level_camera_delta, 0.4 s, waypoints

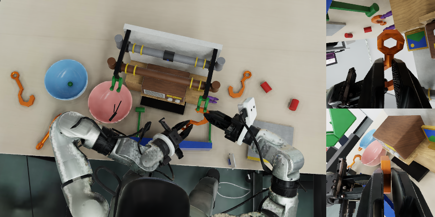R 118 776 188, -82 24 52, 53 64 55, 10. L 66 818 173, 65 45 61, -59 -21 78, 9. Camera 940, 0 97 26, 100 0 0

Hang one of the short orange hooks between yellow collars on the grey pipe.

R499499499500500500490 L500500500500500500514
